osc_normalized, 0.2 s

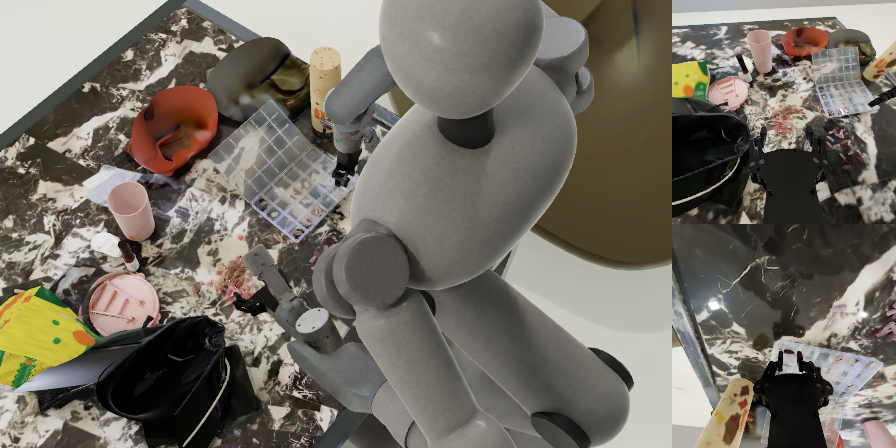R 328 -127 31, 0 0 -100, -23 97 0, 25. L 250 220 152, 79 -14 -60, -16 -99 1, 69. Camera -303 614 1665, 31 -35 -89, -75 -67 0

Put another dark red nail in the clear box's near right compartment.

[0.001, 0.005, -0.001, 0.000, 0.000, 0.000, 0.25, 0.000, 0.000, 0.000, 0.000, 0.000, 0.000, -1.00]
